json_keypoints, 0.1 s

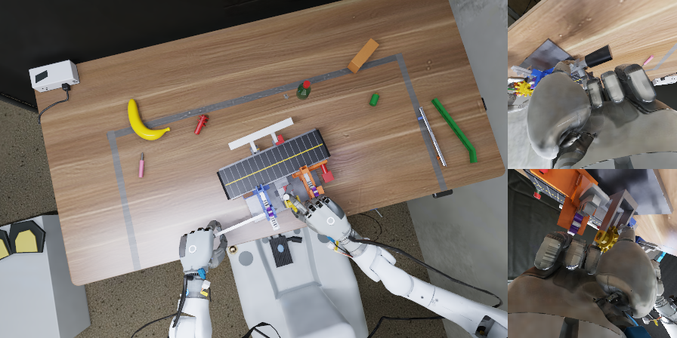R 381 -20 127, 64 31 -70, -71 -9 -70, 51, tips -67 -136 231, -66 -199 231, -28 -145 132, -7 -147 129, 13 -153 122. L 356 203 128, 9 -26 -96, 97 23 3, 5, tips -61 160 213, -63 175 216, -33 152 123, -12 154 120, 8 159 113. Camera 404 98 1133, 10 -3 -99, -28 -96 0
{"right": {"points": [303.4, -57.5, 210.4, 405.7, -16.8, 151.1, 355.3, -23.1, 101.9], "thumb": [-66.9, -135.7, 231.3], "index": [-65.9, -198.6, 231.3], "middle": [-28.2, -145.3, 131.9], "ring": [-7.1, -146.8, 129.0], "little": [12.7, -152.8, 121.9]}, "left": {"points": [345.7, 234.8, 243.3, 367.9, 206.1, 128.3, 344.1, 200.5, 127.7], "thumb": [-60.6, 159.5, 213.1], "index": [-63.1, 175.1, 215.8], "middle": [-32.6, 151.7, 122.7], "ring": [-11.7, 153.7, 120.4], "little": [8.2, 159.4, 113.2]}}

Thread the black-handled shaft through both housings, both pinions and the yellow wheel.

{"right": {"points": [303.3, -57.5, 210.3, 401.5, -17.4, 147.0, 359.6, -22.6, 106.0], "index": [-66.0, -198.7, 231.3]}, "left": {"points": [347.2, 226.7, 244.1, 367.5, 197.5, 129.1, 348.0, 193.0, 128.5], "thumb": [-60.7, 159.4, 213.2], "index": [-62.8, 174.4, 215.6], "middle": [-32.7, 151.8, 122.5]}}
